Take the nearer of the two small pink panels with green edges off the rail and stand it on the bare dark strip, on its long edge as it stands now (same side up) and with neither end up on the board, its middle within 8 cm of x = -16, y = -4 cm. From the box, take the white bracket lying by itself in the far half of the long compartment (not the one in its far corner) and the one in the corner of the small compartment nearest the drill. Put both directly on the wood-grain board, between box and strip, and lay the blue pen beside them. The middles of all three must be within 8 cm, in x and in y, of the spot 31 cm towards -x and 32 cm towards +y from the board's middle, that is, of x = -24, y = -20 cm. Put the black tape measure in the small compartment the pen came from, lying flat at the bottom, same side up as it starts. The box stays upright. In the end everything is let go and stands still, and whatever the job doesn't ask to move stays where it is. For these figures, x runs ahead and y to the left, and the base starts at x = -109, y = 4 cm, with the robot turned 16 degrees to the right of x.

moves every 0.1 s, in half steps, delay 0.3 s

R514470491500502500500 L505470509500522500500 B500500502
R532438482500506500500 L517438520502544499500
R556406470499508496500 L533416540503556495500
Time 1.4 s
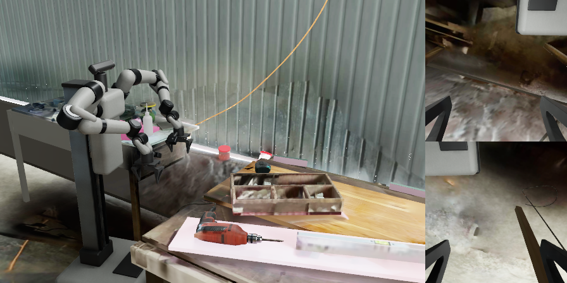C521 R427706665500600498595499469089e360618630 L456706754503600500404503528089e418618822

R562396462499510496500 L534414542503562495500
R573408459499510498488e523456514 L539430553505562494489e444440509
R583420457499508498488e538468515 L538444555503564497489e461458502
R597432455499508498479 L539452553503564497485
R602442456501508497485 L541460552503564495491
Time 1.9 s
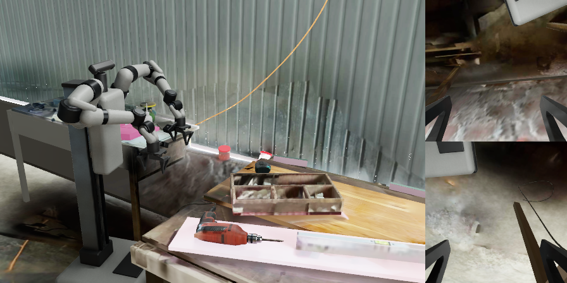C521 R437689659499600499593500462086e362613631 L458692758500600498428501569087e409607826

R604458451501508497475 L536472554503564497484
R607464452502508499483 L534476554502564499489
R602468456502508499476 L530482543502556499487
R599468461502506499485 L526484530500548500493
R570476476500502500487e559490536 L513492515500526500500
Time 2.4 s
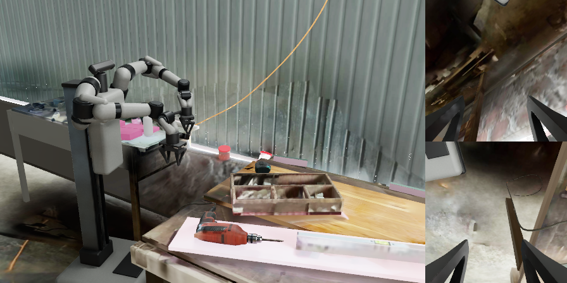C521 R460676644499600500588500453047e375611635 L466682771500600500481500598060e406602826

R546484492499502498495e541480531 L508498506500506500500
R526486504
R517488507
R507494502 L501496504
R504496499 L501496504
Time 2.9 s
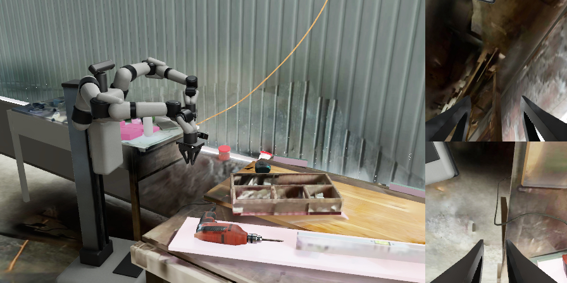C521 R477671636499600501585501448022e389612641 L470680776499600500507500600050e410604825

R504496499 L503496503
R504496501
R504496499
R503496501
hold
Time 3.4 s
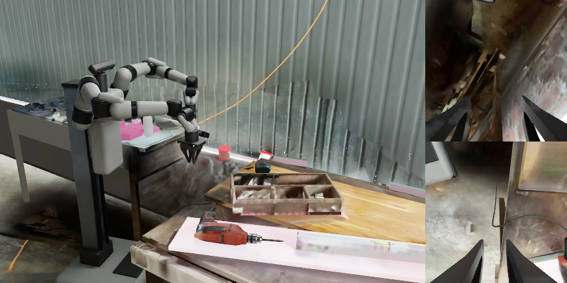C521 R478671636499600501586501449022e390611642 L470680776499600500508500600050e410604825

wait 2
B505500500
B510500500
B515500500
B518500500
B519500500
B519500499
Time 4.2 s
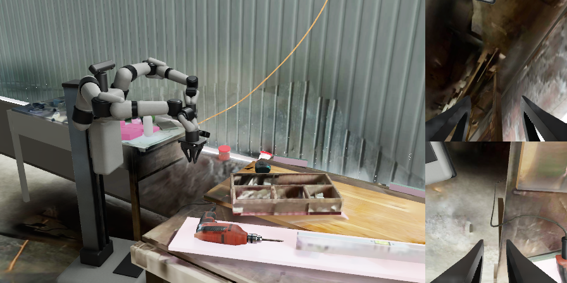C521 R479670636500600500586500449022e391611642 L471680776499600500508500600050e411604824

B519500500
B519500500
B519500500
B519500500
B519500500
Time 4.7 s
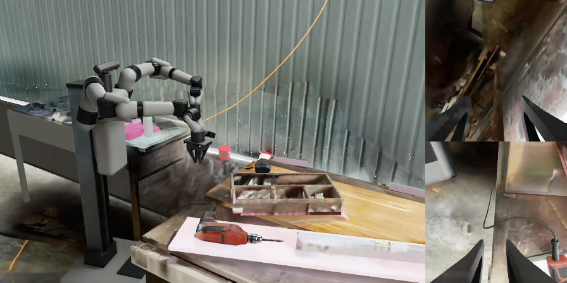C521 R485670634500600500586500449022e397611640 L477680774499600500508500600050e417604823

B520500500
B520500500
B520500500
B519500500
B519500500
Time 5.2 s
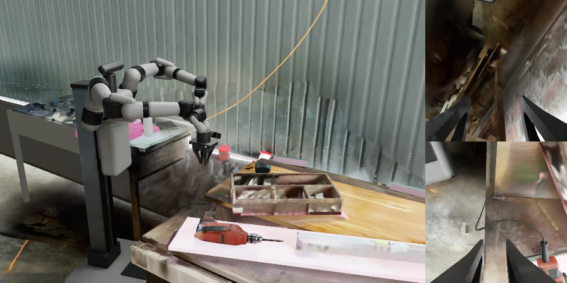C521 R491670632500600500586500449022e402611638 L483680772499600500508500600050e423604821

B519500500
B519500500
B519500500
B519500500
B519500500
